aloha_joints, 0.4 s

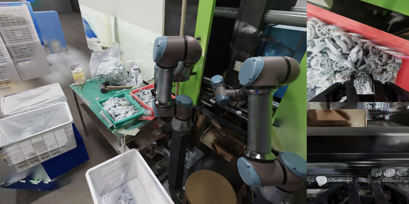R joints 143 -60 106 -157 -115 49, 384 236 73, 54 0 -84, 0 100 0, 30. L joints 146 -104 149 -137 -89 -143, 47 619 48, 0 3 -100, 33 -94 -3, 38. Camera -730 -274 823, 52 65 -56, 78 -63 0
[2.548, -1.806, 2.593, -2.390, -1.556, -2.495, 0.43, 2.498, -1.043, 1.855, -2.748, -2.011, 0.857, 0.34]

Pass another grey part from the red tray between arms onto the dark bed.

[2.545, -1.806, 2.595, -2.392, -1.556, -2.499, 0.21, 2.488, -1.007, 1.846, -2.778, -2.008, 0.848, 0.20]
